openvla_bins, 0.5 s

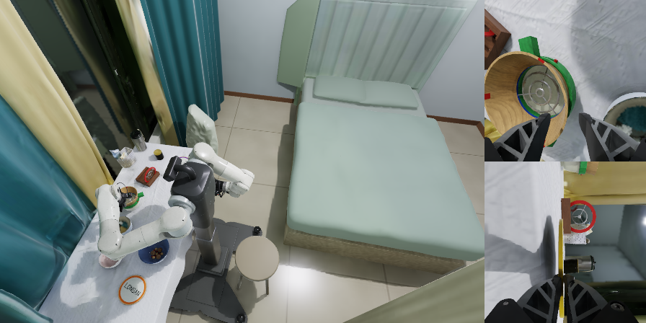R -280 145 1827, -97 -17 18, -3 -64 -77, 4. L -718 249 1551, -8 36 93, 26 91 -33, 29. Camera 1519, 0 -63 -78

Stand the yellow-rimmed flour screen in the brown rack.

122 112 113 125 128 124 0 128 128 128 128 128 128 93
